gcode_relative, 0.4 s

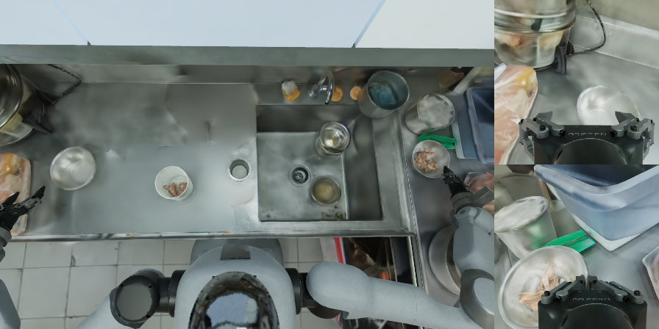R 374 -840 56, 73 -26 -63, -49 -85 -21, 5. L 287 697 154, 78 0 -62, 17 -96 21, 101. Camera 152 -5 1147, 21 -3 -98, -1 -100 3

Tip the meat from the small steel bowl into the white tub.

T1 G91 G1 X-0.1 Y2.5 Z16.1 A0.0 B-0.1 C0.2 S0.0
T2 G91 G1 X0.0 Y0.0 Z0.0 A0.0 B0.0 C0.0 S101.8
